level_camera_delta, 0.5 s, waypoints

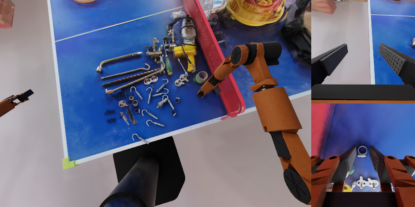R 209 633 202, 0 100 0, -70 0 -72, 33. L -629 504 168, -20 71 68, 95 -2 30, 72. Base. Camera 651, -5 97 23, 100 5 0

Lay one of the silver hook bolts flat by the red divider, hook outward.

R496461502501499500495 L500500500500500500500 B500500500
